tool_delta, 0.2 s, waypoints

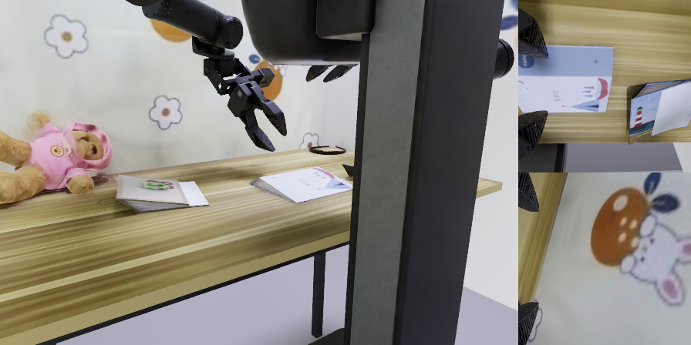R 161 14 1139, -64 57 51, 64 3 77, 92. L 44 147 888, 57 69 -44, 40 -71 -58, 57. Camera 240, 0 24 97, 100 0 0

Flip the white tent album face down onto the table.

L504504493500501500501
